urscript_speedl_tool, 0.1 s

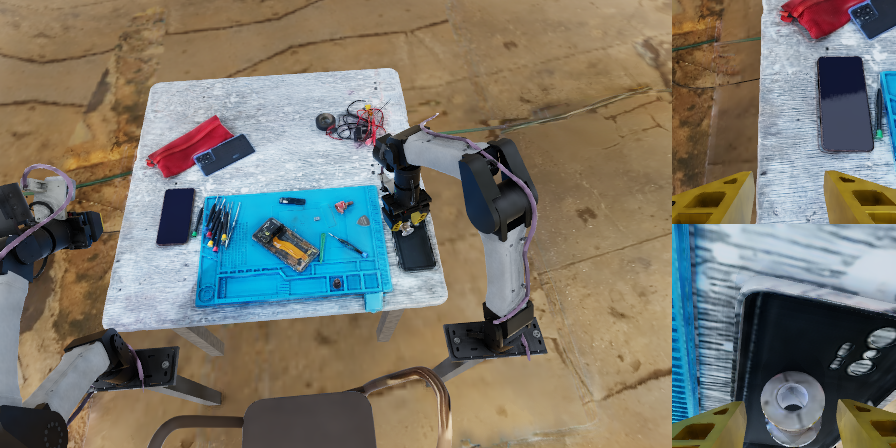R 166 861 477, 9 96 -25, 93 1 37, 46. L -510 681 383, -5 72 69, 100 0 8, 35. Camera 896, -1 88 48, 100 1 0

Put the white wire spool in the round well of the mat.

speedl(in_tool([0.000, 0.000, 0.000, -0.03, 0.00, 0.00]), a=5) # right
rq_move(148) # right
speedl(in_tool([0.000, 0.000, 0.000, 0.00, 0.00, 0.00]), a=5) # left
rq_move(160) # left
